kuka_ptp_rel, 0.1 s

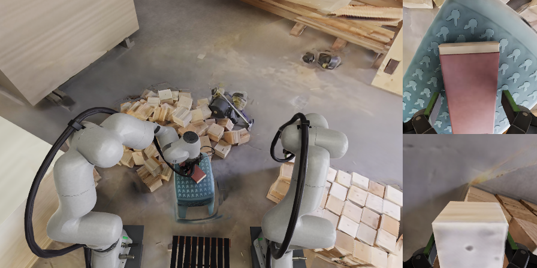R joints -7 45 -15 -116 29 156 -33, 518 -619 -91, 0 1 -100, -17 -99 -1, 91. L joints -4 30 -38 -129 36 149 -110, 378 16 14, 0 0 -100, 68 -73 0, 91. Camera -180 -15 1244, 54 -1 -84, 0 -100 2

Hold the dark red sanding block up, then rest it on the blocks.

R: GRIP(50.9)
L: GRIP(50.5)
